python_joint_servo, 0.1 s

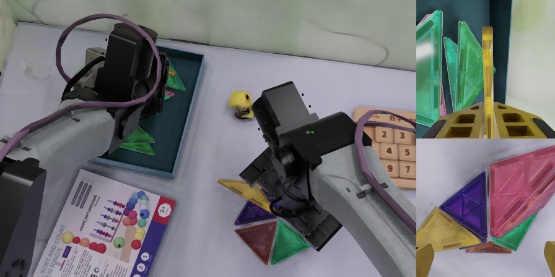R joints 28 94 65 -61 0 68, 244 -96 76, -1 0 -100, -63 -78 1, 92. L joints -13 107 57 3 -3 -95, 456 129 54, 69 -11 -72, 71 -8 70, 5. Camera 56 -2 817, 35 4 -94, 11 -99 0
right.servo_j([0.496, 1.640, 1.127, -1.066, -0.006, 1.179])
right.gripper.move(0.092)
left.servo_j([-0.235, 1.860, 0.998, 0.061, -0.058, -1.659])
left.gripper.move(0.005)

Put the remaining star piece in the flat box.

right.servo_j([0.494, 1.642, 1.083, -1.006, -0.008, 1.186])
right.gripper.move(0.093)
left.gripper.move(0.000)
